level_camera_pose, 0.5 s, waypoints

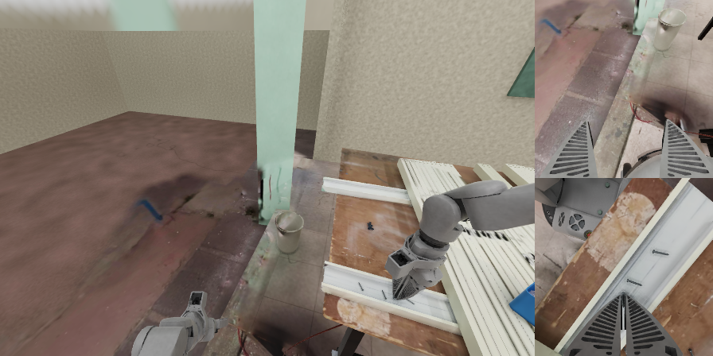R 393 637 349, 1 100 0, -31 1 95, 4. L -206 858 371, 0 87 49, 100 -1 1, 119. Base. Camera 670, 0 54 84, 100 0 0
R598659337501600500469501595004 L448714343500587549600499501119 B500500500

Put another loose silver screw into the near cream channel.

R598659338501600500469500595014
